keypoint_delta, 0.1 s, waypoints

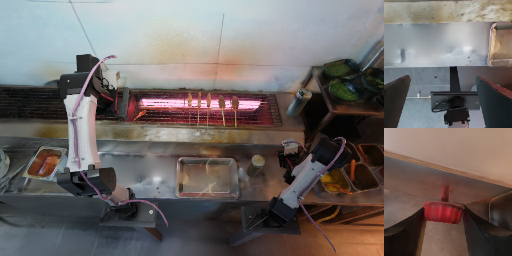R 488 963 479, 6 44 89, 95 -31 10, 45. L -282 600 461, 3 88 47, 100 -1 -5, 87. Camera 1063, 0 83 56, 100 0 0

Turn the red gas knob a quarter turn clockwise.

R502498503534478508454519495 L500500500
